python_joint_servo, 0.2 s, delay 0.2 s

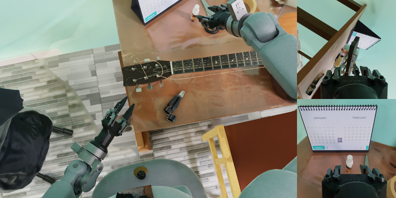R joints -29 35 -29 74 57 -27 -11, 618 -341 111, 61 27 -74, 40 -91 0, 50. L joints 81 -64 10 -77 -128 22 30, 364 -19 78, 70 -71 -5, 41 34 85, 50. Camera 133 -38 1245, 19 -4 -98, -21 -98 0
right.servo_j([-0.499, 0.613, -0.514, 1.293, 1.000, -0.463, -0.187])
right.gripper.move(0.050)
left.servo_j([1.405, -1.109, 0.179, -1.352, -2.233, 0.382, 0.520])
left.gripper.move(0.050)

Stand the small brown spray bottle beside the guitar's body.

right.servo_j([-0.486, 0.723, -0.549, 1.132, 0.951, -0.400, -0.222])
right.gripper.move(0.051)
left.gripper.move(0.051)
